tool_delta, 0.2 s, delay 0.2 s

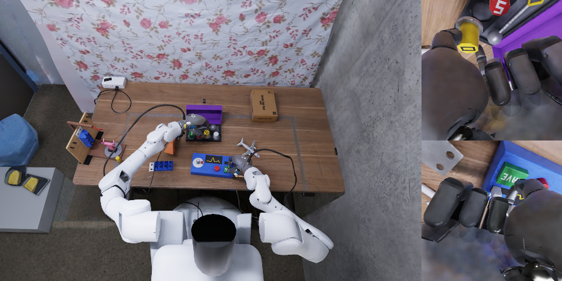R 117 1229 519, -30 95 -8, -27 -17 -95, 0, tips -48 -160 222, -50 -164 224, -21 -142 134, -1 -145 130, 17 -145 120. L 2 1211 724, 25 96 -7, 28 0 96, 25, tips -74 150 215, -77 188 216, -35 150 115, -16 152 116, 7 158 113. Camera 1306, 2 87 49, 100 -2 0

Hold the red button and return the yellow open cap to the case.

R500499499500500500500t500500500i500500500 L504528516499500496475t500500500l500500500
